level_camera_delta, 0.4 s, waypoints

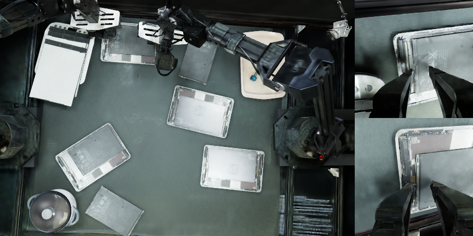R -30 819 307, -30 95 2, -95 -30 3, 20. L -174 821 322, 25 97 -2, 97 -25 -6, 21. Camera 840, 6 100 7, 100 -6 0

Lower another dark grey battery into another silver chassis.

R497479503502500504498 L486477490501500524479
